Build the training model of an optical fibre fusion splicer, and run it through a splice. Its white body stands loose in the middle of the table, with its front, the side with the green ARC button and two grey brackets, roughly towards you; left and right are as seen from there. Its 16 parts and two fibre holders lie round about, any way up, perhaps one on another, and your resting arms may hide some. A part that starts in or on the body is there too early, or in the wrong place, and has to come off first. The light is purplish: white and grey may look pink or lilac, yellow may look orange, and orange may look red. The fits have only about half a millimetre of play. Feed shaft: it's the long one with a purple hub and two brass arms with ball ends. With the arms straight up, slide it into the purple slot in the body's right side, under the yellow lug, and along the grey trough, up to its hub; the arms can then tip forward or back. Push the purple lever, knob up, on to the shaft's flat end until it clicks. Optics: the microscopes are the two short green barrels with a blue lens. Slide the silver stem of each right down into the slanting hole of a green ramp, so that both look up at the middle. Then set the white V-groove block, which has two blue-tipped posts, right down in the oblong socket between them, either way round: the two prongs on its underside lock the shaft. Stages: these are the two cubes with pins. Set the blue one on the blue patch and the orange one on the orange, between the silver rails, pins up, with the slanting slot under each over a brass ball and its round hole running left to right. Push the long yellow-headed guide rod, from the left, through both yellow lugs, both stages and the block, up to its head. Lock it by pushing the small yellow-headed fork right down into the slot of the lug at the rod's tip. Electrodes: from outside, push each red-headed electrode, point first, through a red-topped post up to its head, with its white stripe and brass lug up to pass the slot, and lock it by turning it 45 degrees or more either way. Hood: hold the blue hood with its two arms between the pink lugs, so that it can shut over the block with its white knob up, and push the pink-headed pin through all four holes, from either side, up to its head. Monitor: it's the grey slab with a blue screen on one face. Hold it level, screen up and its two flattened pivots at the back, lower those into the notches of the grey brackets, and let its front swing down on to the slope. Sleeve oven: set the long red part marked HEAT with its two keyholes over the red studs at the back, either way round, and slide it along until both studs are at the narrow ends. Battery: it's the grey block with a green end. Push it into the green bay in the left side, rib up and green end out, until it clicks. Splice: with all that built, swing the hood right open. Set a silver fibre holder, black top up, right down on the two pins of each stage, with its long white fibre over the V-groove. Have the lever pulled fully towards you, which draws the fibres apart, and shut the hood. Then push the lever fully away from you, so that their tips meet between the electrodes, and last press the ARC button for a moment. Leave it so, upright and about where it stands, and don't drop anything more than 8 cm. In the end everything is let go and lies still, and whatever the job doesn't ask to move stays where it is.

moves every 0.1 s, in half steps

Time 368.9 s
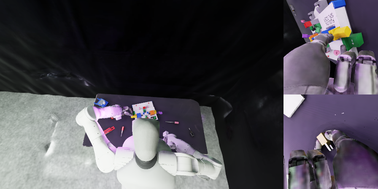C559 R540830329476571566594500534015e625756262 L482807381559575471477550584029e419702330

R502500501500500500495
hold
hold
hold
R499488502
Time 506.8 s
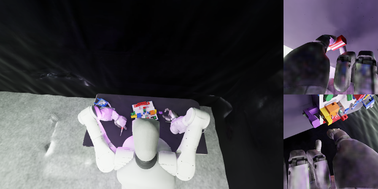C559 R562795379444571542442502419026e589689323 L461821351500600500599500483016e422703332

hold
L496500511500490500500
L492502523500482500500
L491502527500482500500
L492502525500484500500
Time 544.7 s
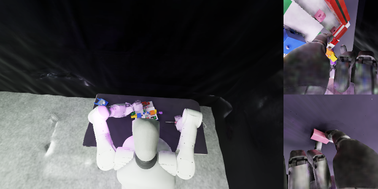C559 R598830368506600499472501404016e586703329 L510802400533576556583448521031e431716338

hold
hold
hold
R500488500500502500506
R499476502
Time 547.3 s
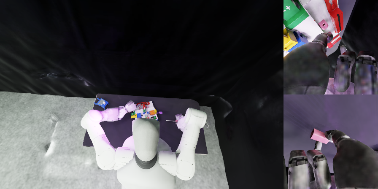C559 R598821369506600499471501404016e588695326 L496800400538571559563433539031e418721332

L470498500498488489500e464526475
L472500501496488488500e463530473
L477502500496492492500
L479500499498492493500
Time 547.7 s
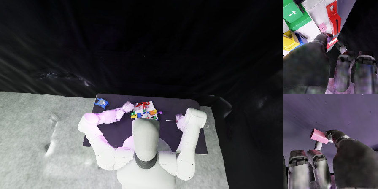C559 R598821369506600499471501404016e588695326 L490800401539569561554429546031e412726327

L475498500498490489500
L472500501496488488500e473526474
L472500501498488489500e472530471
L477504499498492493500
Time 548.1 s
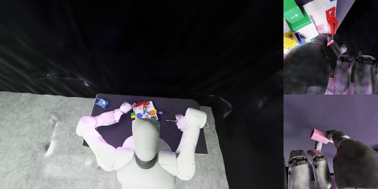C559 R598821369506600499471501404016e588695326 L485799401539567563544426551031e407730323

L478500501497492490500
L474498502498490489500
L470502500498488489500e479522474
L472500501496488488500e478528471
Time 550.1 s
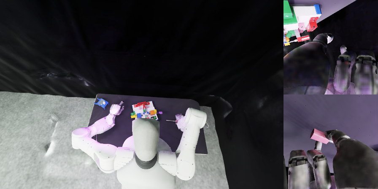C559 R598821369506600499471501404016e588695326 L459799403540557572490425565031e397743306

L478508497496492492500
L475504500498490489500
L470502500498490489500
L470502500496490488500e494514479
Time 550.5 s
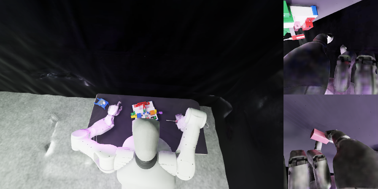C559 R598821369506600499471501404016e588695326 L454799403539555574479427566031e397744303

L480502502496492492500e497518478
L480508497496492492500
L475504500498490489500
L470504500498488489500
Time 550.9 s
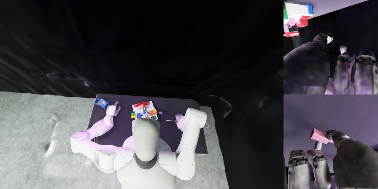C559 R598821369506600499471501404016e588695326 L449800403538554575469431565031e396746300

L472502501498488489500
L480502502498492493500e498516480
L478502501498492493500e500520477
L474510495496490488500
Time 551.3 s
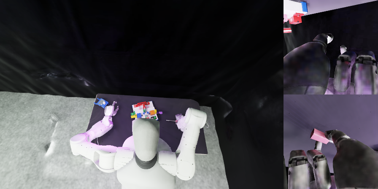C559 R598821369506600499471501404016e588695326 L444800403536553577460434564031e396748297

L473506499496490488500
L472502501498490489500
L480500502499492491500
L481502500498492493500e500516481
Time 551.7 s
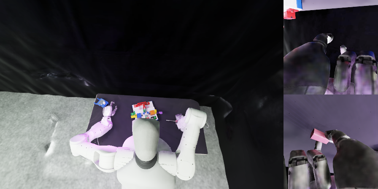C559 R598821369506600499471501404016e588695326 L438800404535551579449440561031e395749296

L475504500497490490500e501520477
L473510497496490488500
L475506500496490488500
L481504500498492493500
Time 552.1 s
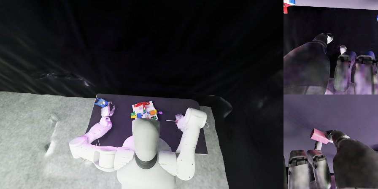C559 R598821369506600499471501404016e588695326 L433802404533550580440446559031e395751293

L478502501498492493500e503514484
L474504502498490489500e503518480
L475510498496490488500
L475506500498490489500
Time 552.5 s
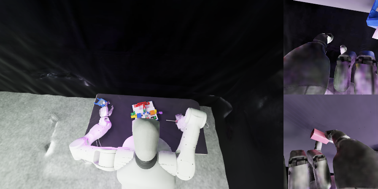C559 R598821369506600499471501404016e588695326 L428802404531549581431452555031e396753290

L481504500499492491500
L481504500497492490500
L474504502498490489500e506518481
L472504501497490490500e507522479
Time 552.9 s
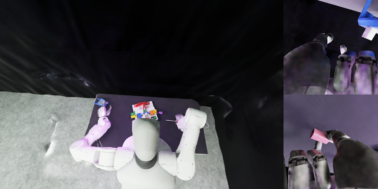C559 R598821369506600499471501404016e588695326 L422803405528548583424459550031e396755288

L475510498495490490500
L481506500497492490500
L480504502499492491500
L478504501499492491500e509518486
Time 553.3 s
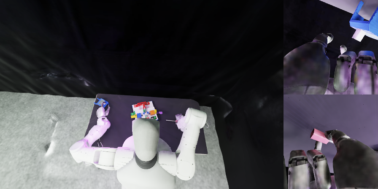C559 R598821369506600499471501404016e588695326 L418804405527548584418465546031e397756287

L481506500499492491500e510522482
L484508499496492492500
L485506501498494493500
L485504501498494493500
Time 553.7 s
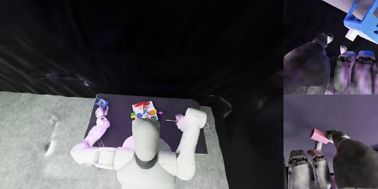C559 R598821369506600499471501404016e588695326 L414805405525548584414471542031e398759285

L489502501498496495500
L489502501499496496500e511520485
L487502500499496496500e515524482
L491506497498496495500
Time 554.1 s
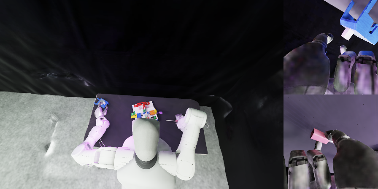C559 R598821369506600499471501404016e588695326 L411805405524548585411475539031e400762283

L492504499
L494504500499496497500
L494502500499496496500e511516491
L491500501e512518489
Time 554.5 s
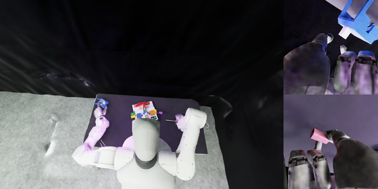C559 R598821369506600499471501404016e588695326 L410805405522547585410477536031e401764282

L494506500499498497500
L494504500499496496500
L492502499
L492502499499498497500
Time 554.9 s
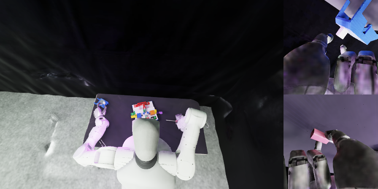C559 R598821369506600499471501404016e588695326 L408806405522547585408480535031e402765281

L494502500499496497500e511514493
L491502501499496497500e513516492
L494504500498498495500
L496502501
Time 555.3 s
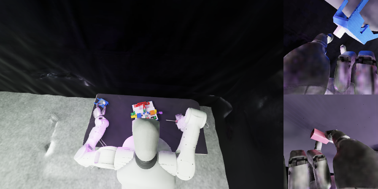C559 R598821369506600499471501404016e588695326 L406807405521548585407483533031e403767280

hold
hold
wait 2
L501506509
L504512520500498500500
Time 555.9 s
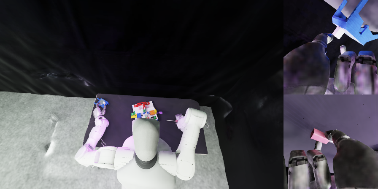C559 R598821369506600499471501404016e588695326 L406808406521548585407483533031e404767281

L507512523
L505512523
L506512521
L507510522
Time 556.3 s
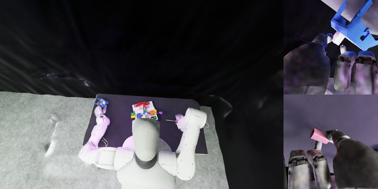C559 R598821369506600499471501404016e588695326 L407810411520548585407483532031e408770285

L506510519
L504508514e520514511
L504506512e518514508
L504504508501500498477
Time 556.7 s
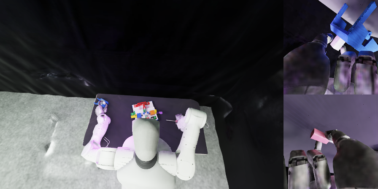C559 R598821369506600499471501404016e588695326 L408812414521548585407483532025e412773288

L501500503501500498477
L500500500500500500494
L500500500500500500495
L500500500500500500495
L500500500500500500495
L500488500500500500505
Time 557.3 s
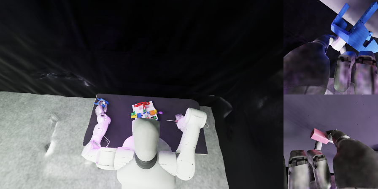C559 R598821369506600499471501404016e588695326 L408812415521547586407484532018e412773288

L500476500
L498474499
L498474499
L498472499
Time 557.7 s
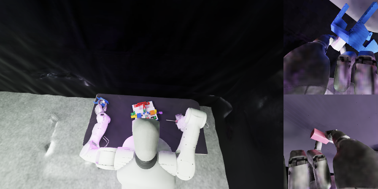C559 R598821369506600499471501404016e588695326 L408807415521547586407484532018e409771287

L498474499
L498486499
hold
hold
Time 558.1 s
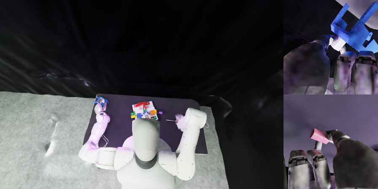C559 R598821369506600499471501404016e588695326 L408804415521547586407484532018e408770286

hold
L509492499
L520486498498504499500
L522484499
L520484498498504499500
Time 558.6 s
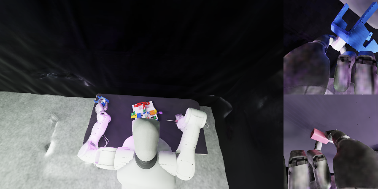C559 R598821369506600499471501404016e588695326 L412801414523548585407485534018e407769286

L520484496498506499500
L520484496
L522484499498504499500
L517488499
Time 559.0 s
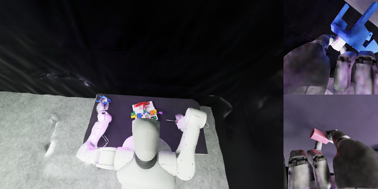C559 R598821369506600499471501404016e588695326 L416798414526549583408485537018e405768285

L515486499500504500500
L520484498
L520484496498504499500e502504494
L522484497498506499500e504506493
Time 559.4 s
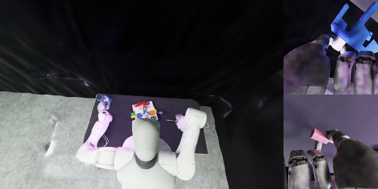C559 R598821369506600499471501404016e588695326 L421794413529549582410486541018e405768285

L522486497
L522484499498504499500
L522484499499506497500
L515486499
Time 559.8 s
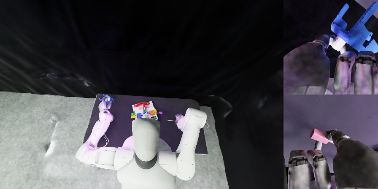C559 R598821369506600499471501404016e588695326 L425790413532550581411487544018e405768284

L516488497498504499500
L520486496
L522486497498504499500e508510496
L524484498498506499500e510512495
